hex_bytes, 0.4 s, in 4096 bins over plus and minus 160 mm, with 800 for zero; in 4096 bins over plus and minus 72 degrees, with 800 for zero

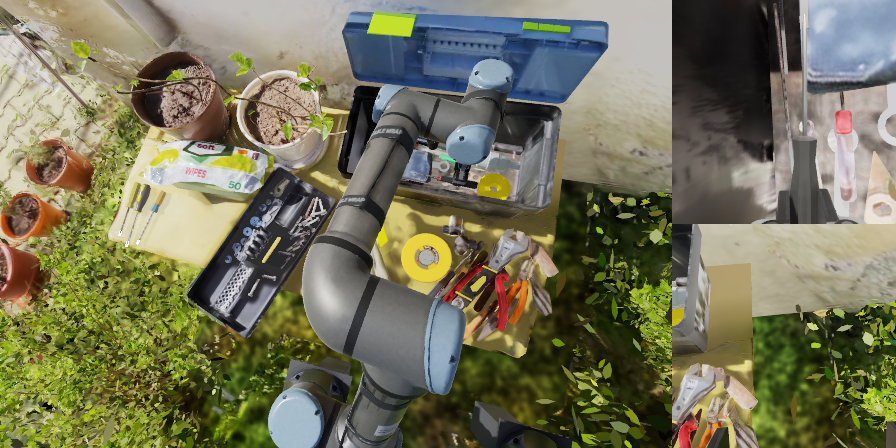R 466 694 9, 11 87 47, 97 0 -24, 88. L 180 1024 315, -6 94 -33, 26 33 91, 19. Camera 1118, -11 97 20, 99 11 0

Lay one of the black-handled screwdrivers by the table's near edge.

80080080080080080000080080180B7FB7FF800FFF
